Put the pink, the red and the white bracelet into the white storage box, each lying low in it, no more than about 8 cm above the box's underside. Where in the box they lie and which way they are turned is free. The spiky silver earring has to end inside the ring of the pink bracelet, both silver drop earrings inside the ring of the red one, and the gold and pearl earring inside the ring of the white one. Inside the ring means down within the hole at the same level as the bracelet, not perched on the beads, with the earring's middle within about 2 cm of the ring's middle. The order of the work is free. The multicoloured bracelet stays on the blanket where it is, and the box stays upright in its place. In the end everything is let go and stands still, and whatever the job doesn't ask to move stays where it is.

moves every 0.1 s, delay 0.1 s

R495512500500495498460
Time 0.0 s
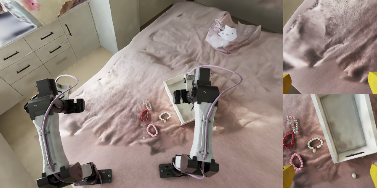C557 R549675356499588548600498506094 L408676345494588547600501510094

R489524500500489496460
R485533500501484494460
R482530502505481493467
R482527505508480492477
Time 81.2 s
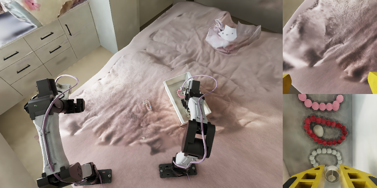C557 R569727377524590537592467520017 L408676345494588547600501510094

R504495523501495494500
R504492521502496494500
R505489520503498495500
R506488519504499495500
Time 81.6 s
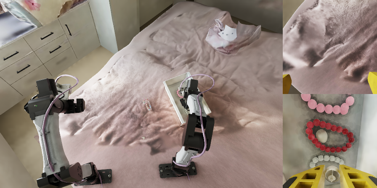C557 R569731379523592533591468526017 L408676345494588547600501510094

R506489519504499495500
R506490518503499495500
R506490518503499495500
R506488518504499495500
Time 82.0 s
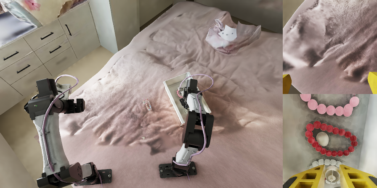C557 R569734380523592531591469527017 L408676345494588547600501510094

R506485516505499495500
R506483516505500495500
R506482516506500495500
R506482515506500495500
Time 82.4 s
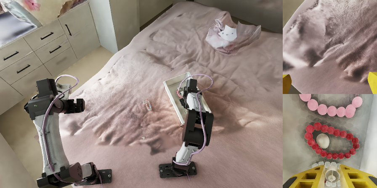C557 R569735381523593530591469528017 L408676345494588547600501510094

R505482514505500495500
R505483514505500495500
R505484512505500496500
R503491507503500497500
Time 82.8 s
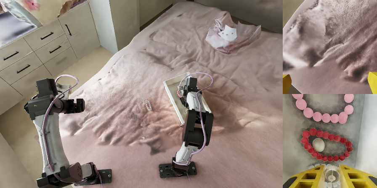C557 R570732383525591533590466527017 L408676345494588547600501510094

R502496503
R501497502
R500497502
R500498501
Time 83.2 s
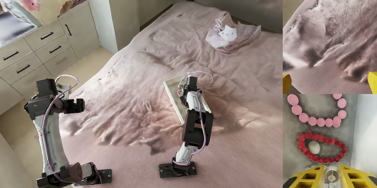C557 R571731384527590534589463526017 L408676345494588547600501510094

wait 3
R500505502499500501500
R499510503498500501500
R499514504497500502500
R499517504496500502500
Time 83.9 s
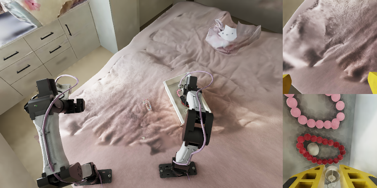C557 R571732385527590534589464527017 L408676345494588547600501510094

R499514502496500502500
R500511502497501501500
R500510502497501501500
R501512501497501501500
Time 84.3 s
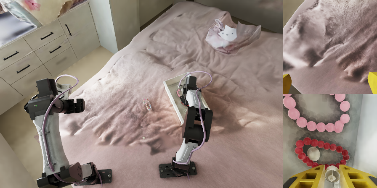C557 R571734386526591532589464527017 L408676345494588547600501510094

R501514500496501502500
R501512499496501501500
R501509499497501501500
R501507498
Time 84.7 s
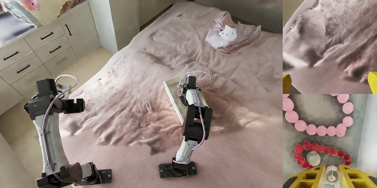C557 R571737387526592530589465528017 L408676345494588547600501510094

R501506497
R501506497
R501506497
R501506496
R500504496
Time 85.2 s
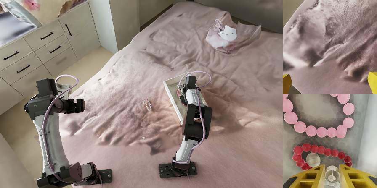C557 R571737388526592530590466528017 L408676345494588547600501510094

R500502497
R501502498
R501501498
hold
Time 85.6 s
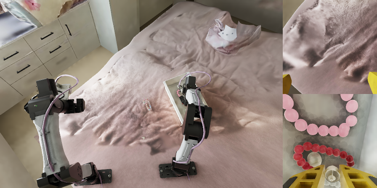C557 R571738387526592528590466529017 L408676345494588547600501510094

hold
hold
R500500500501500500514
R500500500501500500507
hold
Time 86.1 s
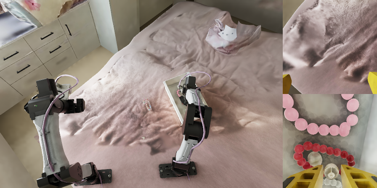C557 R571738387526592528590466528028 L408676345494588547600501510094

hold
hold
hold
hold
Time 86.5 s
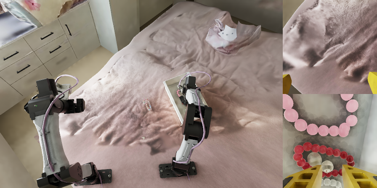C557 R571738387526592529590466528024 L408676345494588547600501510094

R496490496502499500500
R494480493505499499500
R494468492510504503500
R496459494516509507500
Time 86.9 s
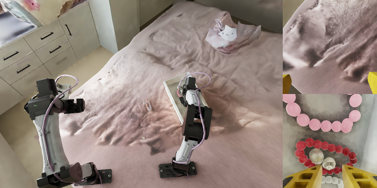C557 R570736384526592530590466527024 L408676345494588547600501510094

R498460492518513511500
R499466487518515514500
R502474481516517516500
R502477480516517517500
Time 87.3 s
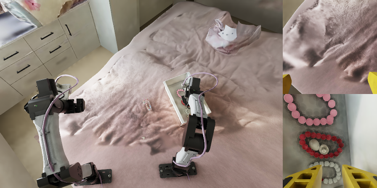C557 R571725380522588541596472508024 L408676345494588547600501510094

R502481478515518517500
R502483478515518517500
R503486477515518517500
R504488477515518517500
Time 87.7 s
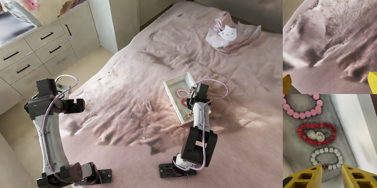C557 R573722372518586547598486489024 L408676345494588547600501510094

R504489478514518517500
R504490479514518517500
R503490480515518517500
R504491478515518516500
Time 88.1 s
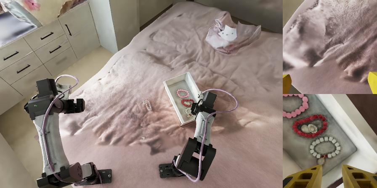C557 R577721363515583553594503467024 L408676345494588547600501510094

R504491479515518516500
R504490480515518515500
R504493481515518515500
R504495480515518515500
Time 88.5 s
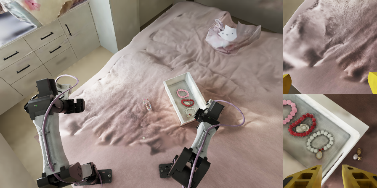C557 R579720353516579559583522449024 L408676345494588547600501510094

R505500481513519515500
R505503482511519515500
R504509487507518516500
R504515489504518516500
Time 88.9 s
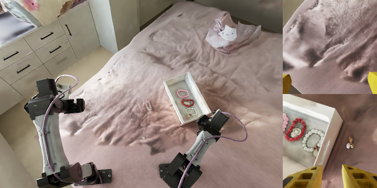C557 R582723345518577562565538434024 L408676345494588547600501510094

R503518495501515517500
R502520498499513516500
R501517500499510515500
R501509502501507509500
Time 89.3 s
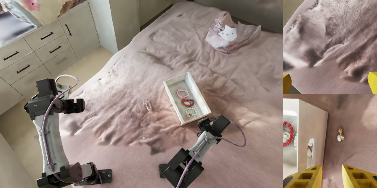C557 R583730342513581556544546423024 L408676345494588547600501510094

R501506503501504506500
R501506504500502505500
R500508504499501505500
R500507504499500505500
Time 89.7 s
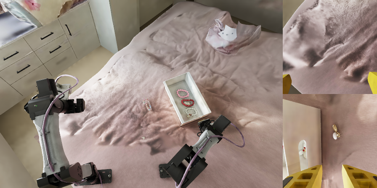C557 R583734341511584554537547420024 L408676345494588547600501510094

R501505504500500504500
R502504505500500504500
R502502506
R503498506
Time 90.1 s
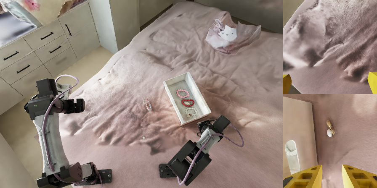C557 R582737341507586551534546418024 L408676345494588547600501510094

R503494506
R503493506
R503493506
R503493506
R503494506
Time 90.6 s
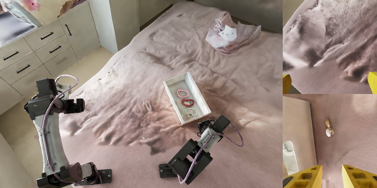C557 R582737341506586551534547418024 L408676345494588547600501510094

R503495504
R502497503
R501498501
hold
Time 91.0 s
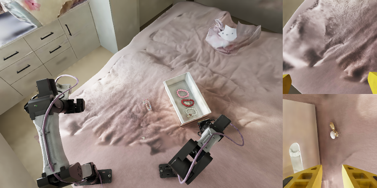C557 R583736343507585553534548419024 L408676345494588547600501510094

hold
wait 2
R507507506495497506495
R515514512491495512495
R517519515490492513500
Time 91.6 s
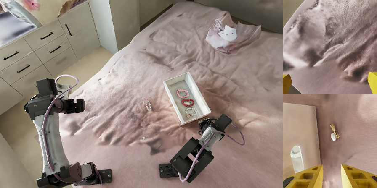C557 R586737345502587550533547418020 L408676345494588547600501510094

R510520511492491511500
R501517506494491509500
R496515504495492507500
R494514502495493506500
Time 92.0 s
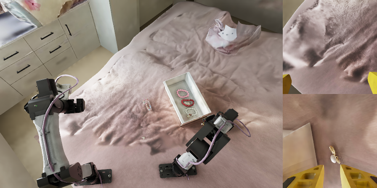C557 R591742350492589544534544417020 L408676345494588547600501510094

R491513501496494505500
R491512500496494504500
R490511500497495504500
R490511502497495504500
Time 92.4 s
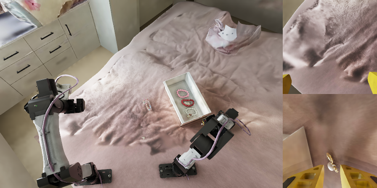C557 R591746351488590541535543416020 L408676345494588547600501510094

R489511503497495504500
R489509503497495504500
R489509500496496504500
R488509497496496503500
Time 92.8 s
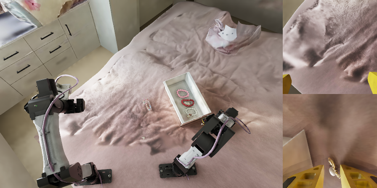C557 R592747352486590541535543417020 L408676345494588547600501510094

R488509496496497503500
R488509495496497503500
R488509496496497503500
R488509495496497503500
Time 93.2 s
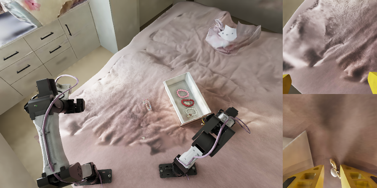C557 R591747353485590541536543417020 L408676345494588547600501510094

R490509494496498503500
R492508493496499503500
R493508493497499502500
R493508494497500502500
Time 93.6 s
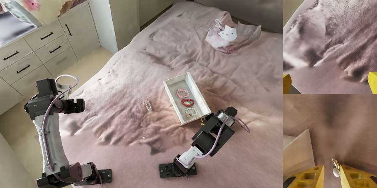C557 R591747353485590541538543418020 L408676345494588547600501510094

R493508494496500503500
R493508493496500503500
R493508493496500503500
R493508494496500503500
R493508494496500503500
R493508493496500503500
R493508493496500503500
R494505492497500503500
R494501490497501502500
R494502491497501502500
R494502491497501502500
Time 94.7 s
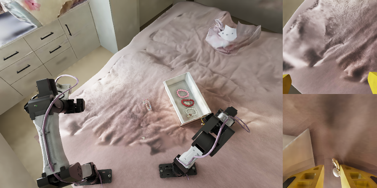C557 R591747353485590541538543418020 L408676345494588547600501510094

R494502491497501503500
R494502491497501503500
R494502491497501503500
R494502491497501503500
R494502491497501502500
R494502491497501502500
R495502492497501502500
R497501494497501502500
R500501496
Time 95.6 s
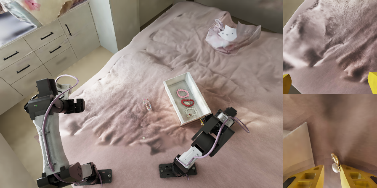C557 R589747352482590540537543418019 L408676345494588547600501510094

R501501497
R504501499
R504501500
R504500500
R504501500
R504501500
R503501500
R503501500
R503500500
R504500500
R503503501500501498495
R503505501500500498495
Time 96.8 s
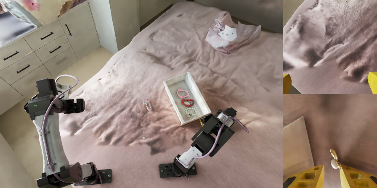C557 R588747351481590538537543417017 L408676345494588547600501510094

R502504502500500498494
R501504502501500499495
R501504502501500499495
R501503503502500500495
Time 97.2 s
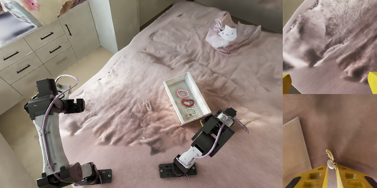C557 R588747350482591537537541416009 L408676345494588547600501510094

R501502504503500500495
R501502504
R501503503
R500503503
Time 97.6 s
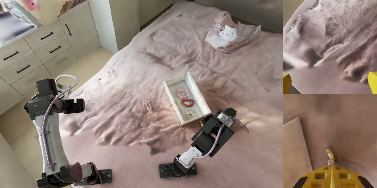C557 R588747350482591537537541417000 L408676345494588547600501510094

R500503504
R500503503
R501503503
R501503503
R501503503
R500503503
R500503503
R502493499504501497500
R505483495506503494500
R504482495505511498500
R505481498503518502500
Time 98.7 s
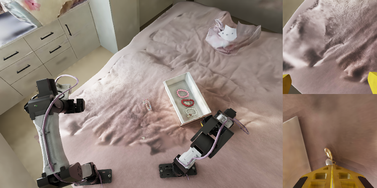C557 R588748348485592537536540416000 L408676345494588547600501510094

R505479507504522505500
R503479510505525507500
R502478510506526508500
R502477510506527508500
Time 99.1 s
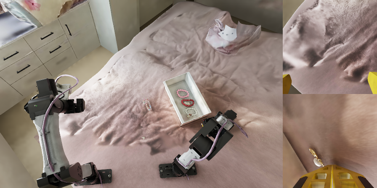C557 R590747346489593535515536408000 L408676345494588547600501510094

R502477511506527508500
R501478511506528509500
R501478510506528509500
R500478510506528509500
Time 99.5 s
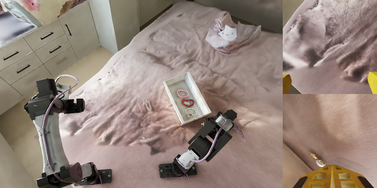C557 R590746346491593535486534407000 L408676345494588547600501510094

R500478510506527509500
R499478510506527509500
R499479511506527509500
R499478511507527508500
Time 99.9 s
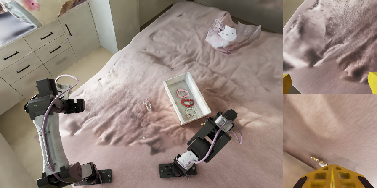C557 R591745345493593535458529414000 L408676345494588547600501510094

R498479511507527508500
R498479512507527508500
R499478513507527509500
R499478513508527509500
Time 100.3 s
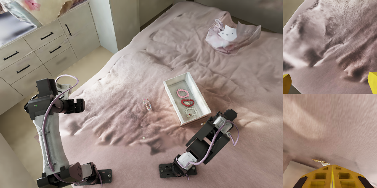C557 R590743345496594535431522431000 L408676345494588547600501510094

R499478512508526509500
R499477512509526509500
R497471514511520505500
R495465514512514501500
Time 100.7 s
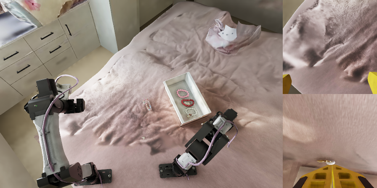C557 R591742345497593536415517450000 L408676345494588547600501510094

R495468514512507499500
R496474514510503499500
R496482511508500500500
R496485511507499500500
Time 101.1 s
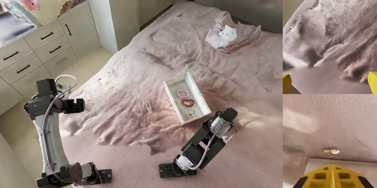C557 R591738346501592540410519460000 L408676345494588547600501510094

R496485511507498500500
R496485511507498500500
R497485510507498499500
R498487509506498499500
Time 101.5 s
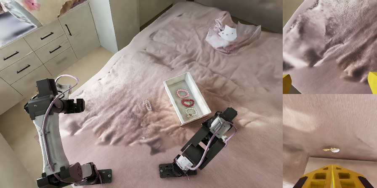C557 R590737346501591541410519460000 L408676345494588547600501510094

R499491507504498500500
R500496505
R501497503
R502498502
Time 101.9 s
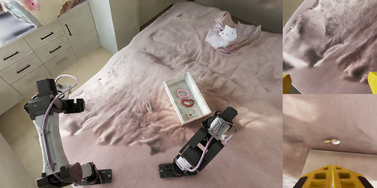C557 R589734348501590545411521460000 L408676345494588547600501510094

R502499502
hold
hold
hold
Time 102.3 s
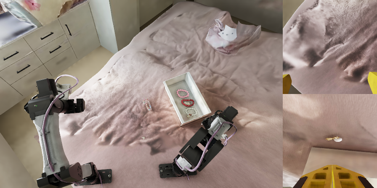C557 R590734349501589545411521460000 L408676345494588547600501510094

R500502499
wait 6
R502510502498500502540
R504520504495500505540
R504518504496500505528
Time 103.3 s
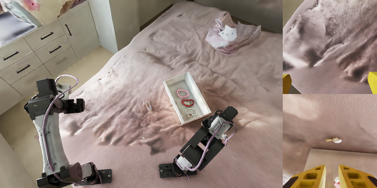C557 R590735349499590544411519460027 L408676345494588547600501510094

R504517505496500504505
R503513506497499503500
R503513507497499503500
R501514505497499503500
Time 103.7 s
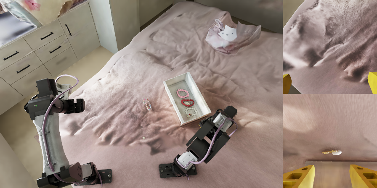C557 R591742350493592538410510458043 L408676345494588547600501510094

R500511504498499502500
R500509504498499501500
R501507504
R501507503498499501500
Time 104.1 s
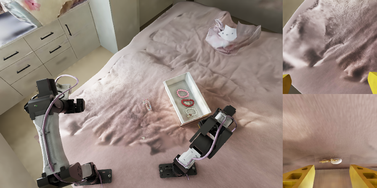C557 R590746352490593535410507456043 L408676345494588547600501510094

R501508503
R500509503498500502500
R499507501
R500504501
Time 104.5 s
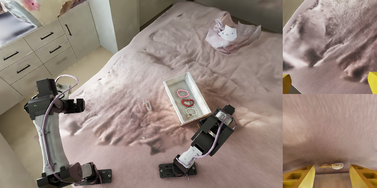C557 R590747352488593534411505455043 L408676345494588547600501510094

hold
hold
R500502499
R500502499
R499502499
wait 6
R499502500499500501495
R499503500499499501495
R499503500499499501494
